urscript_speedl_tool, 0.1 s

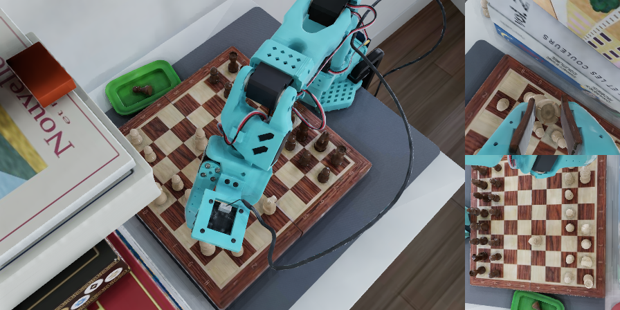R -38 431 134, -36 74 -57, -93 -25 26, 14. Camera 573, 0 90 44, 100 0 0

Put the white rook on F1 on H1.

speedl(in_tool([-0.043, -0.092, 0.123, 0.10, 0.24, -0.20]), a=5)
rq_move(255)
